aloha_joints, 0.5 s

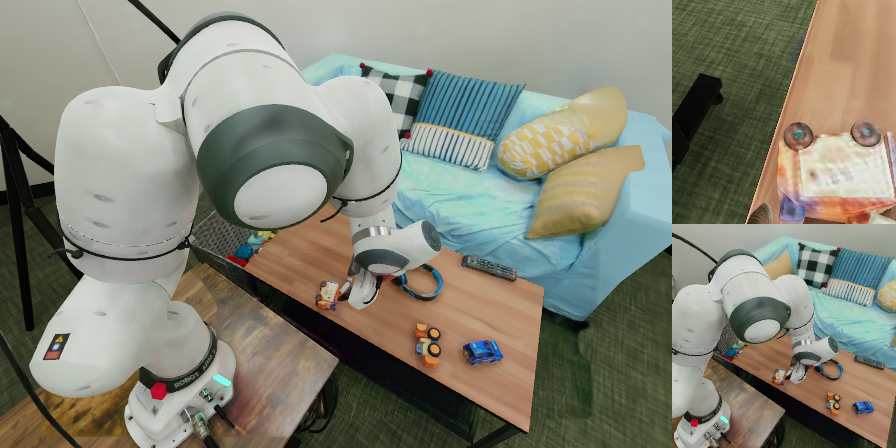R joints -55 28 25 -135 17 137 -108, 374 -128 89, -15 52 -84, 96 29 1, 90. Camera 3 -359 820, 56 40 -73, 58 -82 0
[-0.955, 0.492, 0.428, -2.362, 0.297, 2.399, -1.878, 0.99]

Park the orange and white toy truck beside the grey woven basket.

[-0.954, 0.514, 0.416, -2.362, 0.289, 2.399, -1.884, 1.00]
